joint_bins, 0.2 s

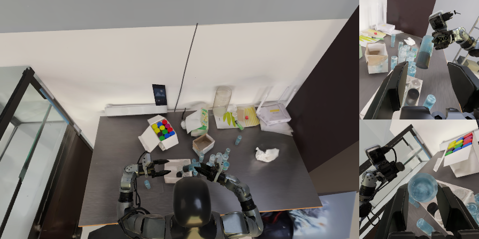R joints -16 -34 -3 -27 74 41 26, 264 -41 195, 49 87 2, 69 -38 -61, 31. L joints -30 49 11 -9 -48 43 -76, 258 98 214, 13 -99 -4, -96 -14 23, 50. Camera -84 49 1092, 57 -1 -82, -3 -100 0

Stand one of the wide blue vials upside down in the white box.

132 141 131 134 128 119 134 60 119 127 118 137 130 125 125 156
